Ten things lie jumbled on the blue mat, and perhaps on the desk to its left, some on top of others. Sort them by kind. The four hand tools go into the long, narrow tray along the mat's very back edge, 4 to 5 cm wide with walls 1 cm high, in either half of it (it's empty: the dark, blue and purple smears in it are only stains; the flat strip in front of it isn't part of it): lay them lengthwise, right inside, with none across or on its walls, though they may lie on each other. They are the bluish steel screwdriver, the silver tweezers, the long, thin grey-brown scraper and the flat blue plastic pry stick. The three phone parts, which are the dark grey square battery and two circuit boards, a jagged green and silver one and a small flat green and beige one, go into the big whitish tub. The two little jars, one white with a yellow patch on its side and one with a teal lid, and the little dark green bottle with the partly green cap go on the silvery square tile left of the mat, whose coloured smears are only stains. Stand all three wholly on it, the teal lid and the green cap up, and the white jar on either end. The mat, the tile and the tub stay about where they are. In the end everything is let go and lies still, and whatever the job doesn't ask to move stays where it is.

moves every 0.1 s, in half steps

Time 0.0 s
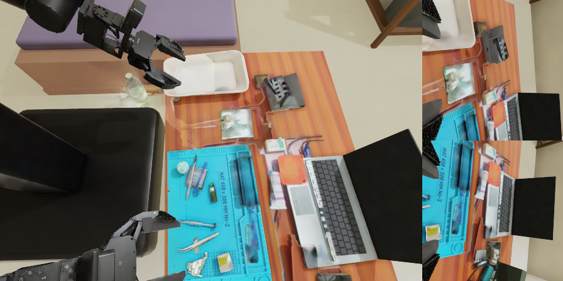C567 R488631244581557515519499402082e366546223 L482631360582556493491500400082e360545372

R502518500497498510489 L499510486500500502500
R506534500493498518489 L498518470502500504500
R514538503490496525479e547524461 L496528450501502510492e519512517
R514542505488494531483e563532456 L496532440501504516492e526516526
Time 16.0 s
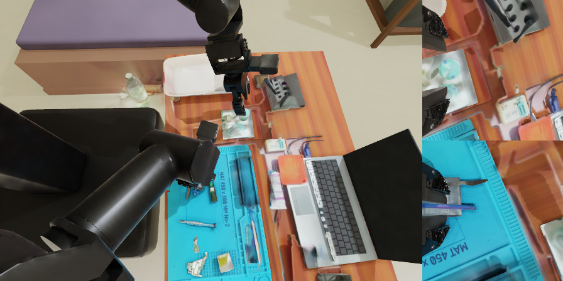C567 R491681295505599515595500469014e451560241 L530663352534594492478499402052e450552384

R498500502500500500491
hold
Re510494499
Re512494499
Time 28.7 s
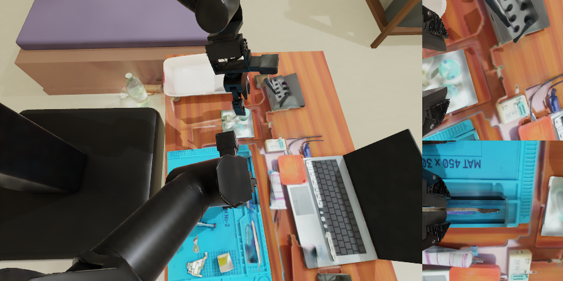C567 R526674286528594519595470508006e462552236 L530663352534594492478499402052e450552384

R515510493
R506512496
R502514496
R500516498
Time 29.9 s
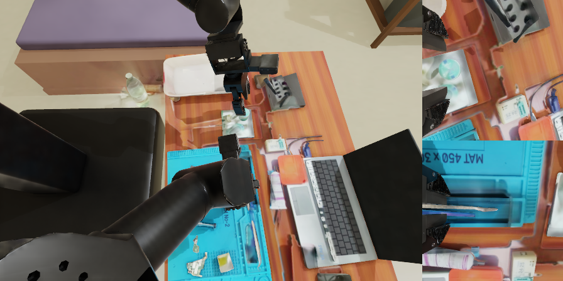C567 R528677285529594518595469509013e462553240 L530663352534594492478499402052e449552384

R498482500 L489502485
R498462498 L478506470
R485464479502500502509 L463510451498502500508
R470476466502500506510 L458510443498502498508
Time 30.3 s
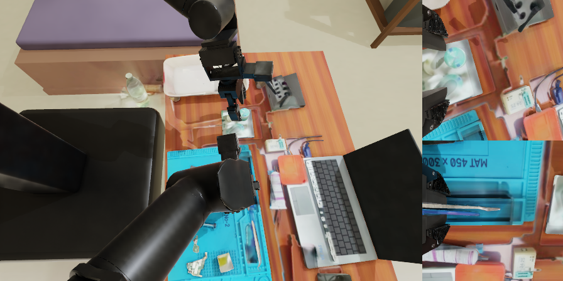C567 R526672282528594518595471508016e462551231 L525665346534594492478500403055e446554383

R460492447499502510517 L454510441498502498511
R458496449501502510513 L454510439498502498508
R458500447501502510519 L456510441498502498510
R458502443499502510514 L454512439498502498507
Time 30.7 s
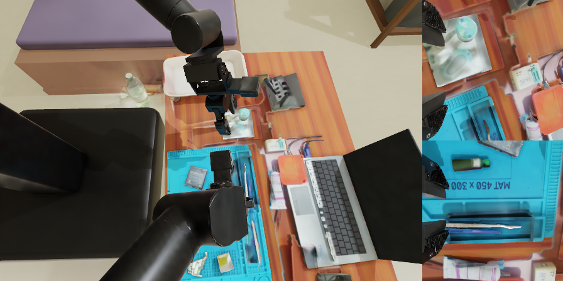C567 R518671271521596517597477506035e460549219 L517666335536593491477500403066e441558381

R460502445499502510519 L454514441498502498509
R458502445499504510514 L452512440498502498507
R458502445499504510519 L452512440498502498509
R458502445501502510513 L452512440498504498507
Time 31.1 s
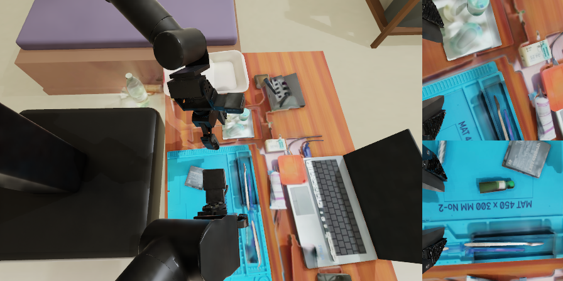C567 R509672259515597517599484504054e457547210 L508669323538592490476499403075e435562377

R460502445501502508518 L454512441500504496507
R458504443499504510513 L454512443500502496505e468518470
R458504447499502510509 L452512438
R460502445499502510500e472492466 L452510440498502498500
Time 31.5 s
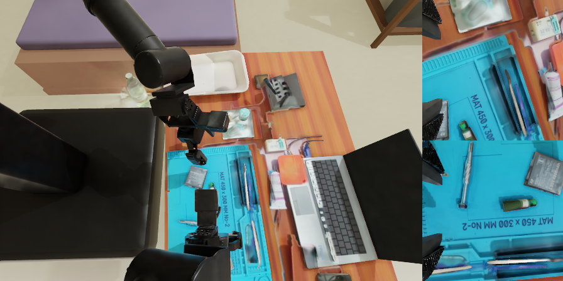C567 R502672248509598516600491502069e453544202 L500671312540591490474500403081e430565372

R458502441499504510500e472492466 L458510443
R460502445501504510500 L452512444
R476500468 L471508464
R480500470500502504500 L476506470498502498500
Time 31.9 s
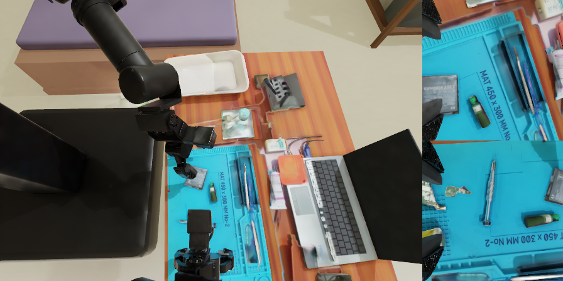C567 R495673238503599516600496500069e449542197 L493672303541591488473500404081e426566367

R476502470500502504500 L478506472
R475502464498502506500 L468508466
R481502479 L478506476
R487500485 L485504483
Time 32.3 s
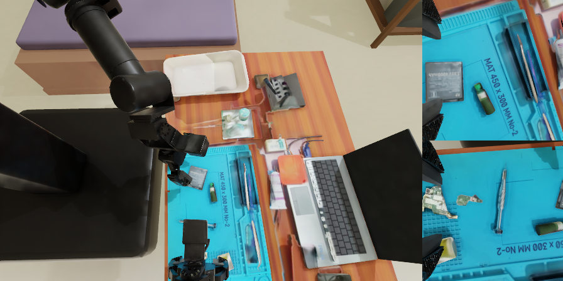C567 R491673233501599515600499499069e448541195 L489673298541590488473499404081e424567364

R485500483 L487504485
R487500483 L487504485e508498497
R489502487 L489504487e510498501
R491502489 L493502491
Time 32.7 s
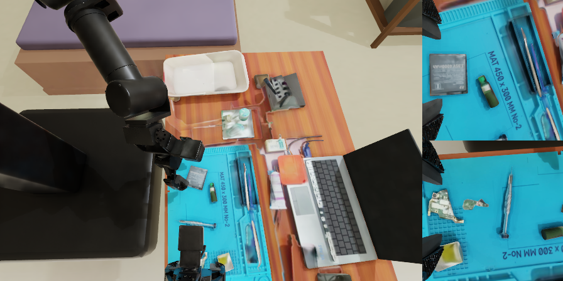C567 R490673230501599516600499499069e446540193 L486674295541590488473499404081e425567363

R489502487 L495502492
R489500485 L493502487
R491500491 L493502491
R496500498 L494502496
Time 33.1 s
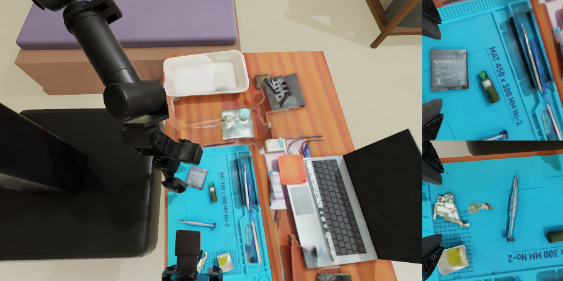C567 R488673228501599515600499499069e446540192 L485674293541590488473499404081e425567362

hold
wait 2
R498496498500500502500 L500496500500502498500
R498492498 L500492498
R500516498500500502493 L500518500
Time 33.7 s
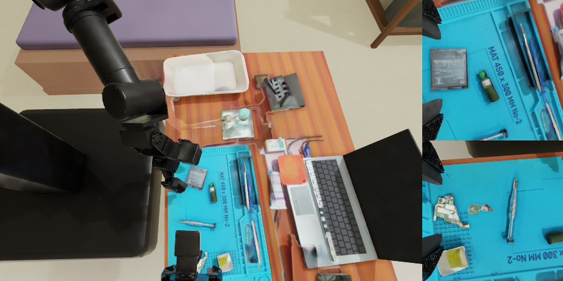C567 R488673228500599516600500499069e446540192 L485674293542590487472499404081e425567361

R500544500500502500493 L498544500
R498550500500502500494 L498548504
R494542494 L502536500
R499528492 L506526500
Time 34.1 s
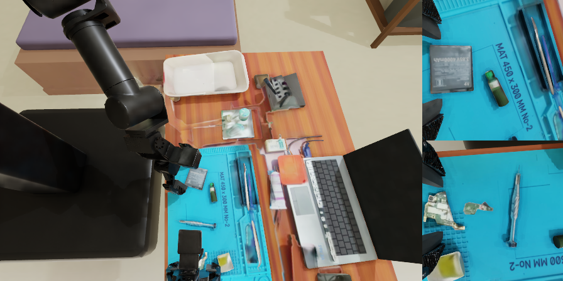C567 R488681229500599516600500498063e447545198 L485683293542590487472499404081e426567356

R498520494 L504518500
R500514496 L504510500
R500508496 L504506500e516496497
R500504498 L504502498e518496501
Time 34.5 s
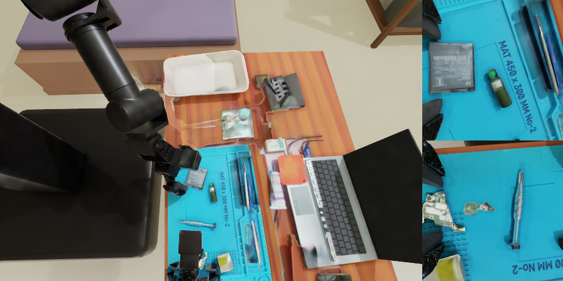C567 R488684228500599516600500498063e447546200 L484685292542590487473499404081e427567354

L508500503
R500502500500498500483 L506500504502500498479
R500500500500498500483 L504500504500500500479
R500500500500500500486 L502498500500500500482
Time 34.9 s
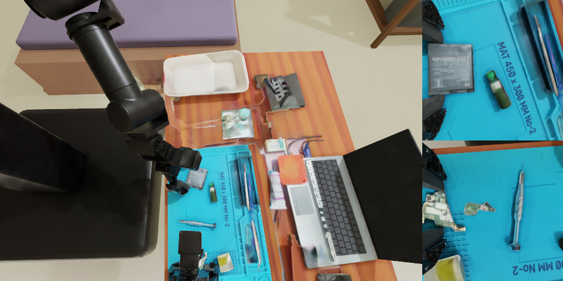C567 R488684228500599516600500499054e447546200 L485685293542590488472500404072e428567354

R500500500500500500492 L502500500500500500489
R500500500500500500492 L502500500500500500489
R500500500500500500492 L502498500500500500489
R500496500 L502494500
R500492500 L502492500
R500482500 L502482500e511498521
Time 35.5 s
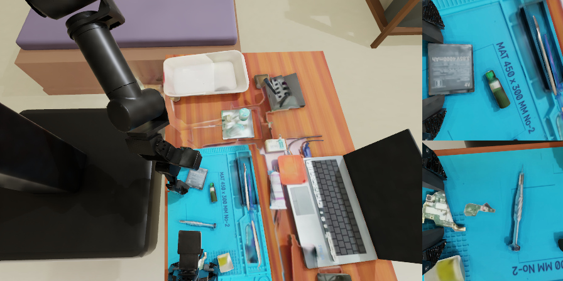C567 R487683228500599516600500499054e447545199 L485684293542590488473500404072e428566356

R502472500 L502474500e510498529
R504458502 L504458498
R504448504 L502448498
R504464504 L500466498
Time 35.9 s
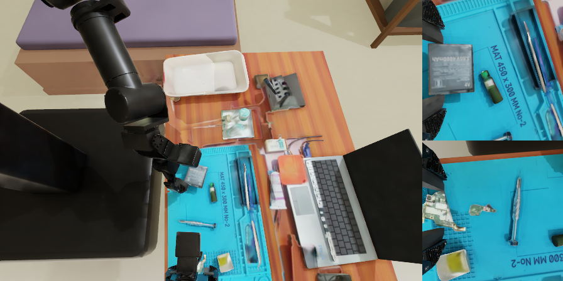C567 R487675227500599515600500498054e446541193 L485676293542590488472500404072e429566362

R504486506 L502490500
R502498504
hold
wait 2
R498500522 L497488516
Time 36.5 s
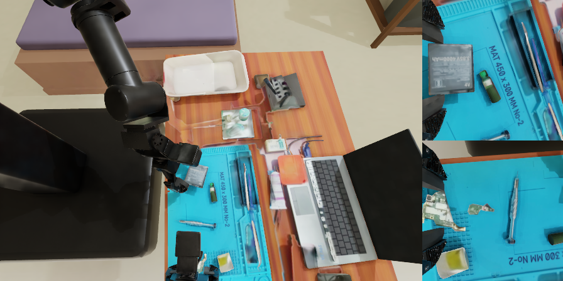C567 R488675228500599515600500498054e446541193 L485675293542590488472500404072e429566364

R493500540500496500490 L494476530
R489500565500492500490 L494472550
R487502571500488500490 L494472560
R486502579502486500490 L491480570
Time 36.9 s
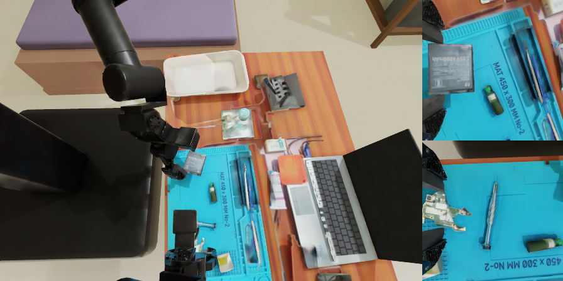C567 R486675240499599515600500504054e448543197 L484670303542590488472500404072e427564375

R487502575500488500490 L491486570500498500490
R487502573500488500490 L489492569
R485502575500488500490 L491494570
R485502571500488500490 L491496570
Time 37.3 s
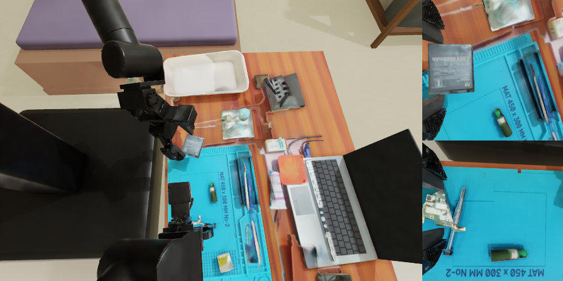C567 R483675255498599515599500512054e450547203 L482668317542590488473500404072e424561387

R485500573500488500490 L491498570500498500490
R487500571500488500490 L491500570e473482542
R487502573502486500490 L491500572e473480542
R487502571500486500490e501524542 L491500572500496498490
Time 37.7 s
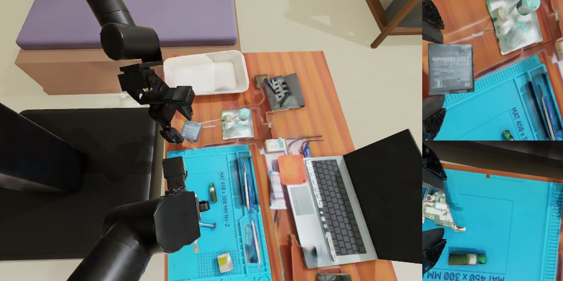C567 R481675270497599515598500521054e452551211 L480669331542590488474500403072e419557396

R487504567498488500490e499524546 L493498572
R485504571500490502490 L491498570
R487504569500490500490 L491498572
R489504565500490500490 L493498572
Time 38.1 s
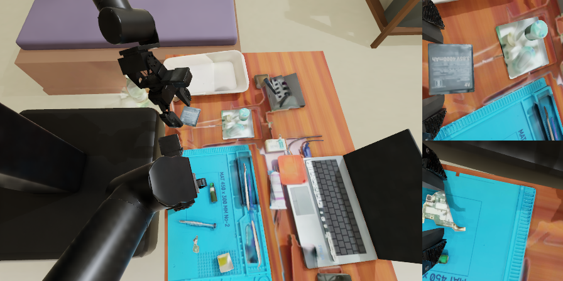C567 R478676284495599515596500529054e453555221 L478668346543590489475500403072e416551404

R487506567500488500490 L491500572
R489508565500488500490 L491500572500498500490
R487512565500488500490 L491500572
R490522551498492500490 L491500574
